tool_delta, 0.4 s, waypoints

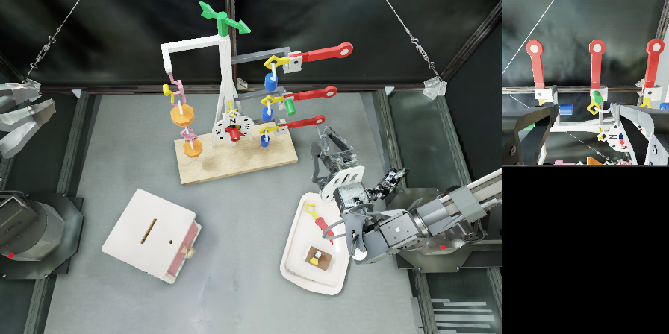R 137 561 315, -23 1 97, -1 100 -1, 61. L -259 349 249, 63 39 67, 73 0 -68, 26. Camera 821, 1 91 42, 100 -1 0

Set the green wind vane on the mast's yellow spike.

done
